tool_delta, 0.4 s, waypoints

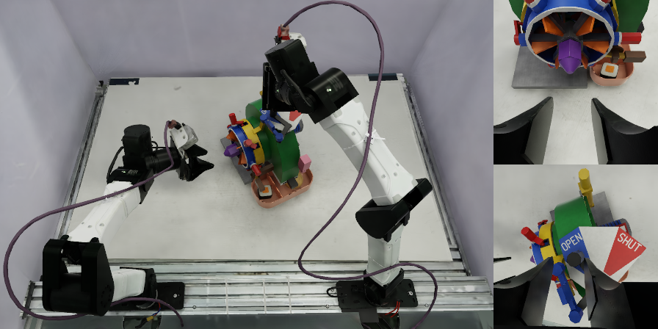R 51 627 549, -21 63 75, 98 16 14, 35. L -126 783 483, 86 27 43, 44 0 -90, 43. Camera 971, -2 86 51, 100 2 0

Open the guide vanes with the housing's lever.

R501502502499502500499 L500500500500501500501
